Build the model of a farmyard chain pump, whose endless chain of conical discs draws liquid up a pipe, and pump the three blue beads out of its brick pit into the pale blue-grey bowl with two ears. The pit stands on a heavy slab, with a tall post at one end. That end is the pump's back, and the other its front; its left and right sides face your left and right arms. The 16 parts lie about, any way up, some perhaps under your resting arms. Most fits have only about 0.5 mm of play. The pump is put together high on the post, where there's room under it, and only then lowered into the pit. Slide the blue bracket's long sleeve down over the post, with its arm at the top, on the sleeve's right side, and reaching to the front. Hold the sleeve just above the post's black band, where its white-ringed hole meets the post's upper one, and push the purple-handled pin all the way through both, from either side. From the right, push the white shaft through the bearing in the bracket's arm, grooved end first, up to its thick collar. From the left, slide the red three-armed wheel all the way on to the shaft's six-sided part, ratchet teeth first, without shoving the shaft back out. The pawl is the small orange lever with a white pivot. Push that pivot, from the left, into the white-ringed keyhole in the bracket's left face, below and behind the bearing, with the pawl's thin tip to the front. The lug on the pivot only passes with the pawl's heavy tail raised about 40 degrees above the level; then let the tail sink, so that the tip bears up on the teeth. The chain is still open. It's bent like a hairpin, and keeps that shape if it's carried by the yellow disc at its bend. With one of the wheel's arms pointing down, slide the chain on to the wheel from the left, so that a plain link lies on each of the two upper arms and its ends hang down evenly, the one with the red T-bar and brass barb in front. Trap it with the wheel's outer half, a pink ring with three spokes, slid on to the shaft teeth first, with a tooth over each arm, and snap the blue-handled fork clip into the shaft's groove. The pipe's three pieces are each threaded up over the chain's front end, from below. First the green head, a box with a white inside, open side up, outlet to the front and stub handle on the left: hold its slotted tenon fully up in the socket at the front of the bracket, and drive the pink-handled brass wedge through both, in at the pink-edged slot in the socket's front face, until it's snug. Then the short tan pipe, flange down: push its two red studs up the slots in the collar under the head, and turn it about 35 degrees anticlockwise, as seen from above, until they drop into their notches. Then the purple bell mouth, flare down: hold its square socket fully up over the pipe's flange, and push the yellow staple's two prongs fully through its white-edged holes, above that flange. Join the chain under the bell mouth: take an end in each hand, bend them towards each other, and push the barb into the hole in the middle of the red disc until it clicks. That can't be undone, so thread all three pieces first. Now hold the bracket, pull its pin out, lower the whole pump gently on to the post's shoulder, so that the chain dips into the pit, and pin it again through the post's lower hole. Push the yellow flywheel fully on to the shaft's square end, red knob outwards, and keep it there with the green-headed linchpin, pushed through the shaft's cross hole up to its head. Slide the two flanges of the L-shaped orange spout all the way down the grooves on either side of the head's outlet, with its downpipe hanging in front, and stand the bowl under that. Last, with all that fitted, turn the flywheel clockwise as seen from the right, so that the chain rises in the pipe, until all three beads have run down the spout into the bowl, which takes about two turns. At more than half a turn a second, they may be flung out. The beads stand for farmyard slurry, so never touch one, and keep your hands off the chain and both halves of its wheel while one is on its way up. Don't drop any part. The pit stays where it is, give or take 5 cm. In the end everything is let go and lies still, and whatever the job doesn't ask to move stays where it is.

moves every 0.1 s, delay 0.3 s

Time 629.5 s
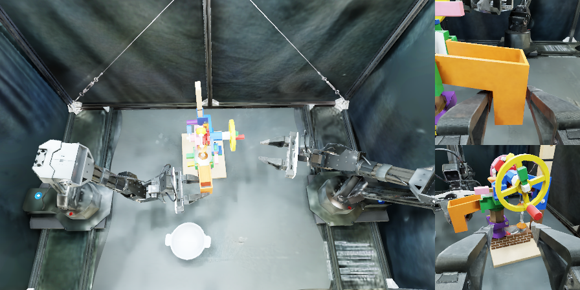C565 R536708343401503511511500599044 L494731316599503510510499400038

L485498499
L486497498
L487494498
L486495497
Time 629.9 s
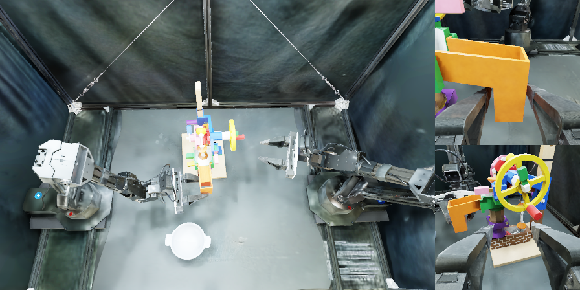C565 R536708343401503511511500599044 L493732316599504510510499401040

L486495498
L488495498
L489496498
L490495498
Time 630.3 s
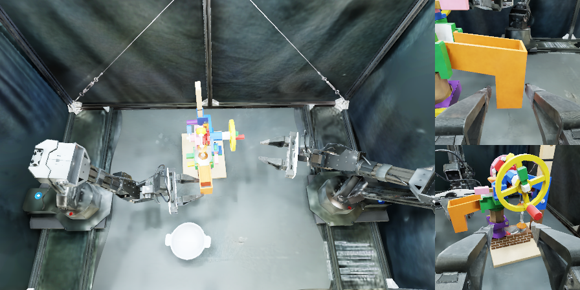C565 R536708343401503511511500599044 L489732315599504510510499401040

L490495498
L490497498
L493497499
L496496499
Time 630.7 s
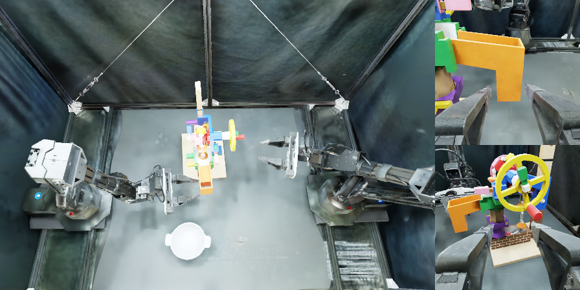C565 R536708343401503511511500599044 L485732315599504510510499401040

L497496500
L498496499
L498497499
L498498499
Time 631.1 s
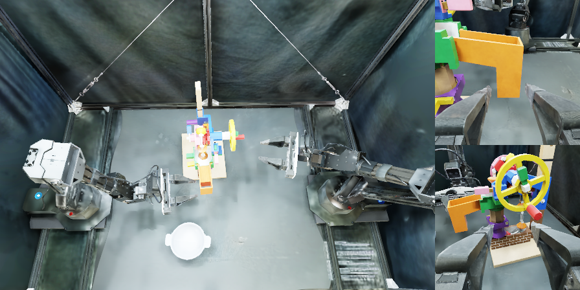C565 R536708343401503511511500599044 L484732315599503510510499401040

L499497499
L499498499
hold
hold
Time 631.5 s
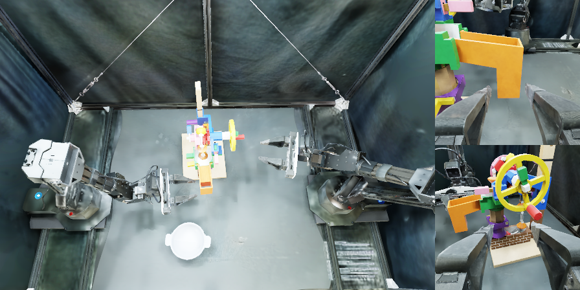C565 R536708343401503511511500599044 L484731315599503510510499401040

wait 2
R502498500506497497500 L498501494497503506500
R504496501513493493500 L495503489493505512500
R506494503518492491500 L490504487492506517500
R505492501519491491500 L486506487493506519500
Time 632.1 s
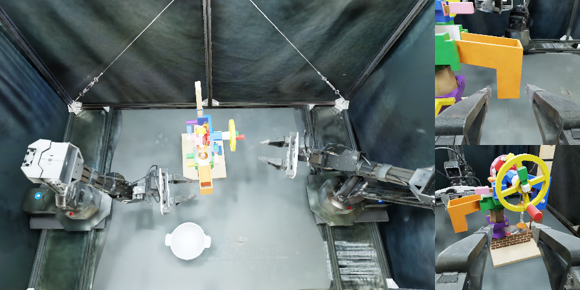C565 R536708343401503511511500599044 L483731315599503510510499401040

R503494498519491490500 L485505491496504520500
R502494498519491491500 L486502494498503521500
R501496497519491490500 L489494499501502521500
R501496497519491491500 L493484503503501521500
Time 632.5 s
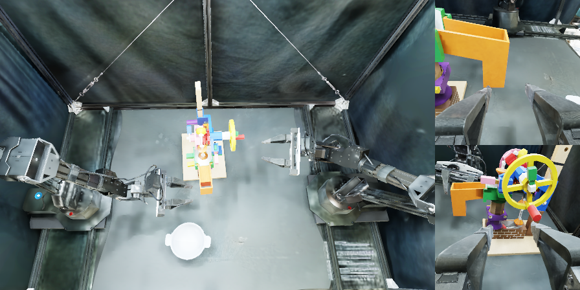C565 R538707343401513502499479598044 L479731309597523501503489401040

R499497496519491490495 L490476505505500520500
R498498496519491490495 L485472507505500520500
R497498495518492491500 L479469506504500518500
R496498492517492492500 L474469507504500517500
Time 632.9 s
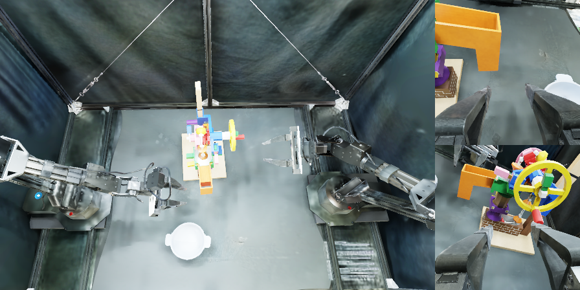C565 R538707342403523495486461591044 L474729307590544498503489401040

R496498494514493494500 L477473506504500514500
R496498494513494495500 L475474505503500512504
R495498494513494495500 L472474505503500512500
R495497493513494494500 L471473504503501511500
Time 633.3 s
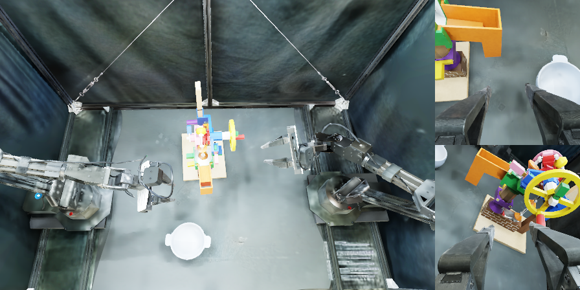C565 R538708340407536491472445579040 L465720308577564499503494400040

R494498493514494494500 L470475504502501511500
R493498493513494494500 L468475503502502510500
R493500492512494494500 L468477503502501510500
R492500492512494495495 L468477502501501510500
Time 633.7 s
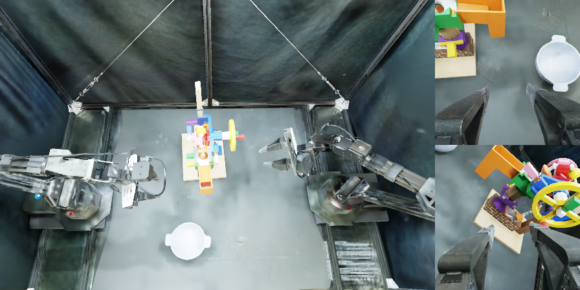C565 R537709337411545490460436565040 L453711309565576500503497400044

R492501491513494494495 L467478503501501510500
R491500491512495495500 L467479502501501509500
R489501489515494494500 L480486502501500505500
R487503486517492492500 L493492501
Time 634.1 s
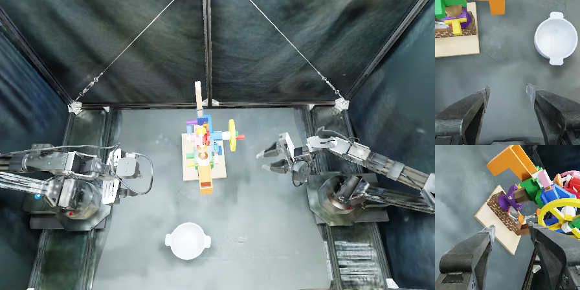C565 R535711333416554491449430551037 L440704309555584500502499400044

R485504483519491491500 L501495501
R483504483520491492500 L503496500
R481505482521490492500 L504496500
R480505481521490493500 L504496500
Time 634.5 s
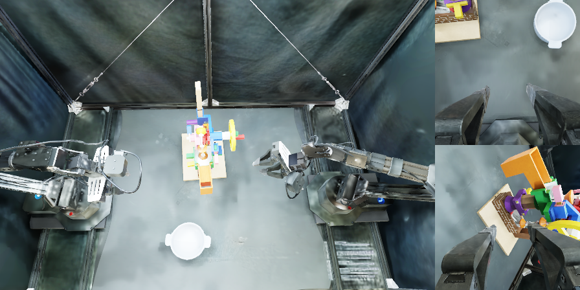C565 R533713329422562493440428536036 L433700310550586500501500400044

R479504479521489493495 L503498500
R477503478521489493495 L502499500
R476505476521488493500
R475507475521488493500
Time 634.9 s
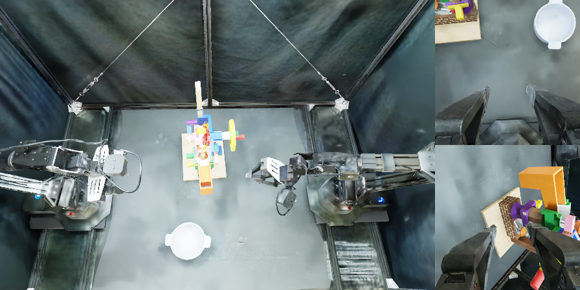C565 R528718321432573501427433511035 L433699310551586501501500400044

R474507474521489493500
R473507472520490493500
R472508471519489493500
R471509470518489493500
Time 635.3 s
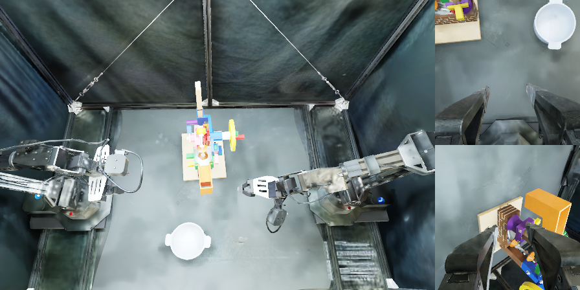C565 R521723313441580511420442486031 L434699310550587501501500400044

R480503479511493496500
R480503478511494497495
R476505475513493496495
R480503477511494497500
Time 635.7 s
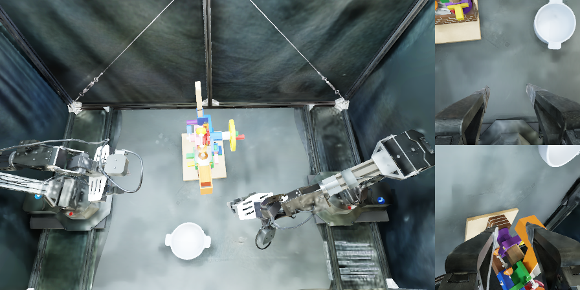C565 R513728303448582523417458464031 L434699310550587501501500400044

R479503475510493497500
R475504473512492496500
R478503476511493496500
R478503474511493497500
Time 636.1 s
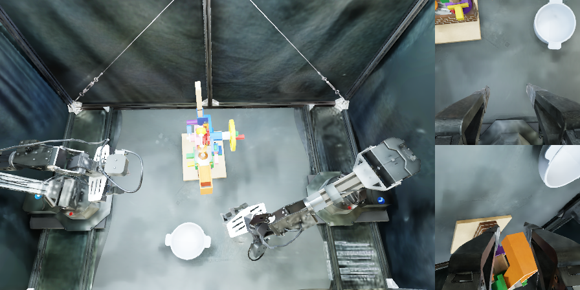C565 R508733296452582531417470453027 L434699310550587501501500400044

R478503476510493497500
R478502476510493497500
R482498481507495499500
R485499489504496500500
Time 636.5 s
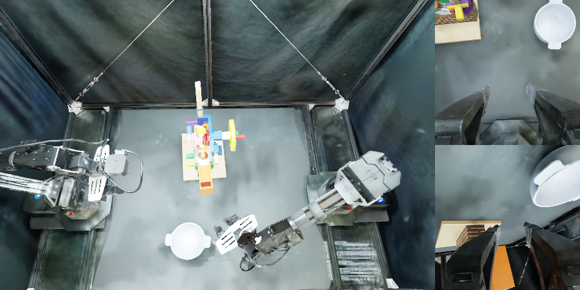C565 R502737290456581539419482445027 L434699310550587501501500400044

R486499494502497501500
R487498497501498502500
R488497499501498503500
R488495500501498503500
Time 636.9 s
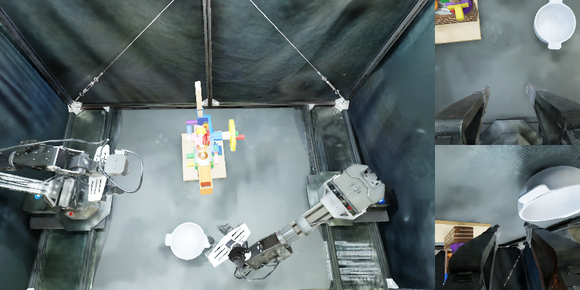C565 R496742284458579545421493439027 L434699310550587501501500400044

R489495500
R488495500
R489495501500499502500
R489493500
